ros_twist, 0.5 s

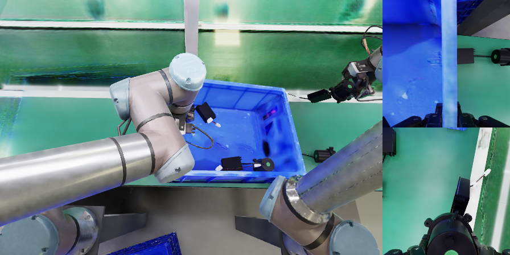R 531 -605 176, -1 0 -100, 98 19 -1, 57. L 344 74 248, 3 21 -98, -3 98 21, 19. Camera 74 -4 901, 37 1 -93, 2 -100 0

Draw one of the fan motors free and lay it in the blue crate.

right_twist: {linear: {x: -0.155, y: -0.016, z: 0.229}, angular: {x: 0.00, y: 0.00, z: -0.40}}
right_gripper: {position: 0.017}
left_twist: {linear: {x: 0.009, y: 0.046, z: -0.113}, angular: {x: -0.25, y: 0.00, z: -0.01}}
left_gripper: {position: 0.000}
